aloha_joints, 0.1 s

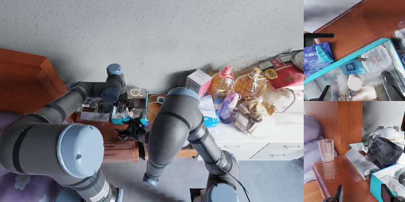R joints -23 -127 -137 66 84 2, 384 165 494, 49 82 -29, 86 -51 0, 60. L joints -92 -98 -108 -64 90 207, 504 150 510, 0 0 -100, 50 87 0, 88. Camera -98 -43 1299, 64 2 -77, 1 -100 -2
[-1.609, -1.708, -1.886, -1.121, 1.568, 3.618, 1.00, -0.408, -2.217, -2.385, 1.160, 1.458, 0.029, 0.69]

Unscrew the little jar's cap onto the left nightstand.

[-1.621, -1.741, -1.880, -1.093, 1.567, 3.505, 0.77, -0.408, -2.217, -2.385, 1.160, 1.458, 0.029, 0.69]
